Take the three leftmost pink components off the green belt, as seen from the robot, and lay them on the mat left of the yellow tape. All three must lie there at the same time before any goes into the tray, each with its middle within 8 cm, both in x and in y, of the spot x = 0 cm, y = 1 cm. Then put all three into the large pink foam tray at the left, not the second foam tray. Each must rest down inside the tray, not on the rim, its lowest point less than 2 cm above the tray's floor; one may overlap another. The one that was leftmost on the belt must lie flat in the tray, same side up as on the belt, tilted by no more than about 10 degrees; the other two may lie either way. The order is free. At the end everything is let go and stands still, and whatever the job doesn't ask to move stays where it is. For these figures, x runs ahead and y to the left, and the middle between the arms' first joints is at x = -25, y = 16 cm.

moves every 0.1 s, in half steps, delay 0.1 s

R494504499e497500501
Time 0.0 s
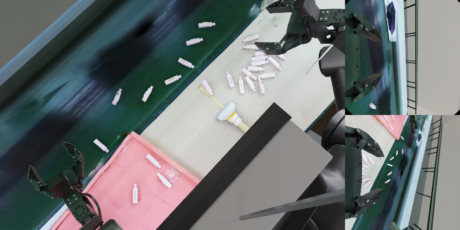C575 R559775392425559528534498594108e620766296 L408808311442527577580499560108e502770201

R475512501497496501500e488504505
R449526499496490503500e477508515
R420536499496486503500e465510521
R396546493495482502500e453512528
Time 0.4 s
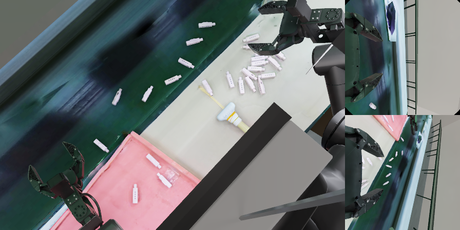C575 R551780392423559523529500596108e616767298 L408808311442527577580499560108e502770201

R368550484494476504500e441512533
R345554475495470502500e432510538
R328554460498464499500e423506542
R314552443502460496500e418500544
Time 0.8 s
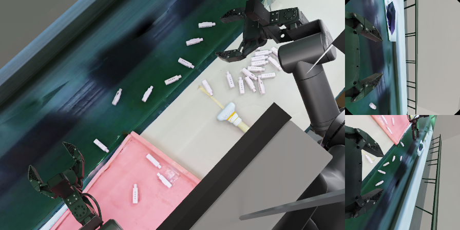C575 R522791387420560506509503600108e604768305 L408808311442527577580499560108e502770201

R308550427504456491500e414494547
R311546413509452487500e410488547
R320544404516450486500e408482546
R336544399521448484500e412476543
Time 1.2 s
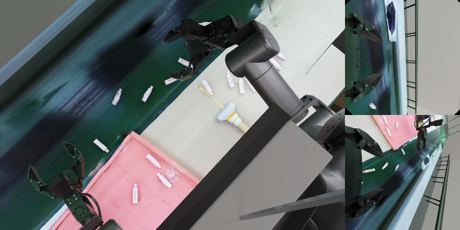C575 R489801373426566487481498598108e589767313 L408808311442527577580499560108e502770201

R360546399526446479500e413468541
R384546409531448478500e416462539
R409548426537450476500e422460535
R435550446539452475500e426456532
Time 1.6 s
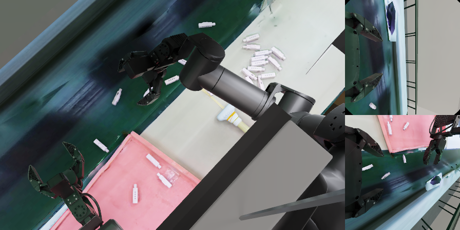C575 R461813353447582478442484580108e571760322 L408808311442527577580499560108e502770201

R455548469539456475500e434454530
R473544491539460475500e440454526
R488536512541464476500e447456521
R496528527537470478500e456460516
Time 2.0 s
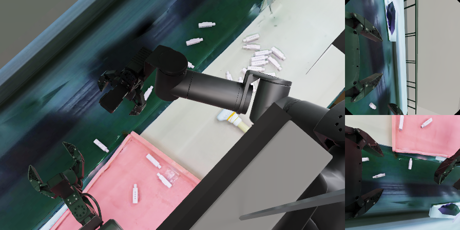C575 R456822350466593488421478557108e560752326 L408808311442527577580499560108e502770201

R501522534532476480500e464464514
R504514538528482485500e472470511
R504506533521486490500e482480509
R503502521512492493500e489488504
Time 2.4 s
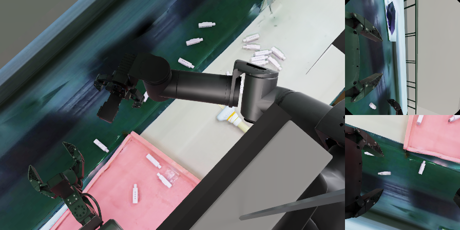C575 R456826357479598506410479538108e553746329 L408808311442527577580499560108e502770201

R502500510505498498500e495494502
hold
hold
hold
